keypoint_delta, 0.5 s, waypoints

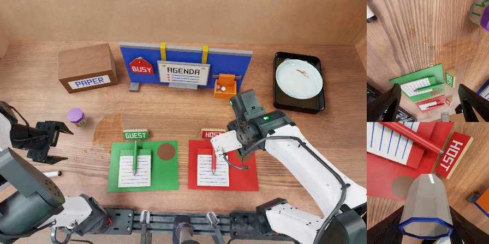R 181 682 287, 1 95 31, -38 -29 88, 51. L -353 670 257, 34 92 17, 15 -23 96, 73. Camera 799, 1 89 45, 100 -1 0

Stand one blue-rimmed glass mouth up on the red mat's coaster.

R520552508539483483562527407 L436547455395543463448496448
